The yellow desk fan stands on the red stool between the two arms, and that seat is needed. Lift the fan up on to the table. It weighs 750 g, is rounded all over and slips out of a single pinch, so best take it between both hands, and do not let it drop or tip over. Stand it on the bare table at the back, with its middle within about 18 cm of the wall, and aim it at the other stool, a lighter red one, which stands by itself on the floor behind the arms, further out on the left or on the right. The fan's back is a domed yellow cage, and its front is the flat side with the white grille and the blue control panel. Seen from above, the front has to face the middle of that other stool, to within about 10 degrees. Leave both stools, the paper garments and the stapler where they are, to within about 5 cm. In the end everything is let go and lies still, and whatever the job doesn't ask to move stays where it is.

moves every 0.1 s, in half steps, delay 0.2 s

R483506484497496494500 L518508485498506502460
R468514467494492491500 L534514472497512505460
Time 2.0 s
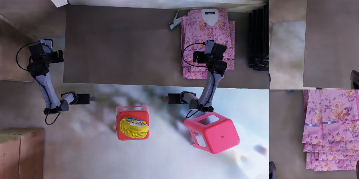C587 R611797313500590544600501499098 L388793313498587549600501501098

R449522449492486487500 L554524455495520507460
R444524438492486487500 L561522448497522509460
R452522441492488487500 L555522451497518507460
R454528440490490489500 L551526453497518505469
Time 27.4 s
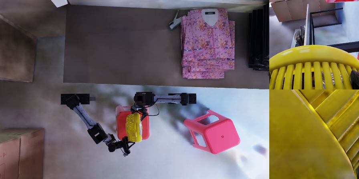C587 R515914203468530410427552544098 L511910157596496526499599516097

R514504488497494496500 L501514532507486505500
R515506490 L503514530505488505500
R513506490 L503514530505488505500
R513506490 L503514530505488505500
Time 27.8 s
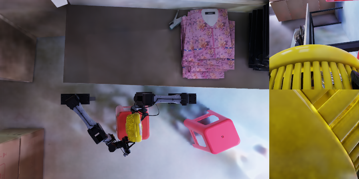C587 R515914203468530410427553544098 L510910157596497527499599516097

R515506490 L503514530505488505500
R515504490 L501514530505488505500
R513504490 L502512528505488503500
R513504490 L502512528505488503500
R513504490 L502512528505488503500
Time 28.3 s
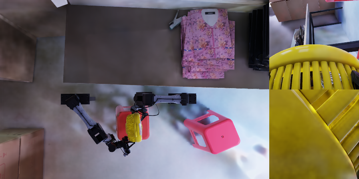C587 R515914203468530410427553543098 L510911157596497526499599517097

R513504492 L502510526505488503500
R513504492 L502510526505488503500
R513504492 L502510526505488503500
R511504492 L502510526503488504500
R511504492 L502510526502488502500
R511504492 L502508526502488502500
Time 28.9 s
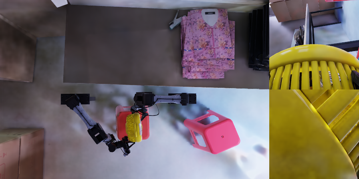C587 R515914203468530410427552543098 L510911157596497527498598517097

R511502492 L502508526502488502500
R511502492 L500508526502490502500
R509502492 L500508524502490502500
R509502492 L500508524502490502500
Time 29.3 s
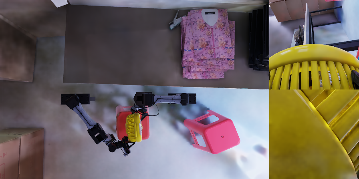C587 R515914203468530410427552543098 L511911157596497527498598518097

R509502492 L500508524502490502500
R509502492 L500508524502490502500
R509502492 L500508524502490502500
R509502492 L500508524502490502500
R509502492 L500508524502490502500
R509502492 L500508524502490502500
R509502492 L500508524502490502500
R517486481492488501500 L502512552503478504500
R525472468486478504500 L505514580505466503500
R523454468485478506500 L506496578503466504500
R523436468485478508500 L508476574502468502500
R522408470485478508500 L506448574502468502500
R520382473485478508500 L510422573502468500500
R512356474484476515500 L510394573500468498500
R508342474481476519500 L512374575497468496500
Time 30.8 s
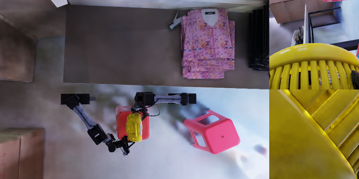C587 R517911204467533412430555547099 L509909158597499525496598520097

R505338479481478521500 L509370580497470494500
R505340483481480521500 L507370584497470494500
R508342487481480519500 L506372588497472494500
R507340491483482521500 L504370590497472494500
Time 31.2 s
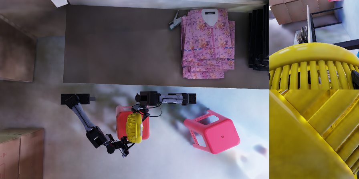C587 R517895205465533412432555548099 L508892160597499524496598519097

R505340493483482521500 L503370593497472494500
R505340495483484521500 L503368595497474492500
R504342497483484521500 L499372597495474493500
R502344500485484523500 L498372600495474493500
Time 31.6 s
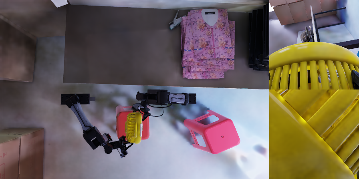C587 R516879208462533414433555551099 L505876163598499522496598520097

R498344500485484523500 L494374602495474493500
R498346502485486523500 L490374605494472491500
R495350507485486523500 L487378607492472491500
R491350508486486525500 L483380608492472491500
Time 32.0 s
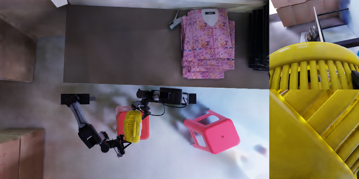C587 R514864213457533416436554554099 L501861169598499519497598520097

R485350510486484525500 L477380611492472491500
R483350511486484525500 L475380611490470489500
R482350515486484527500 L472380616490470489500
R482350517488484528500 L470384618490470489500
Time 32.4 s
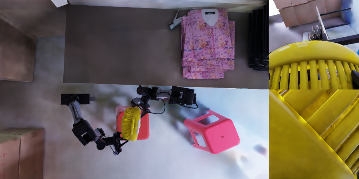C587 R511851220452533419439554558099 L495849176598499517497598521097

R481352523489484530500 L471388622490468489500
R481354523491482530500 L471390622490468489500
R484358529491482532500 L475394623490468487500
R487360532491482534500 L476398627488470488500
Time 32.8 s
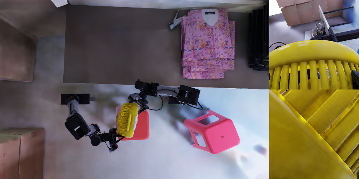C587 R506840228449532420441554560099 L489838185599498517498598521097

R490366538492482536500 L482400630486470488500
R492370538492482536500 L484404630484472486500
R492378540491480534500 L490408627483474484500
R492386542491482534500 L492412625481478485500
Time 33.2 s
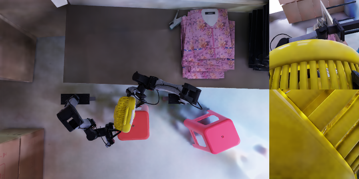C587 R502830240446532422442552562099 L485828197598498519498597523097

R497392543493484532500 L496414624481480483500
R502398540490488528500 L497414620479482483500
R510408537490490524500 L502418613479486481500
R516414534489492520500 L503420609479490481500
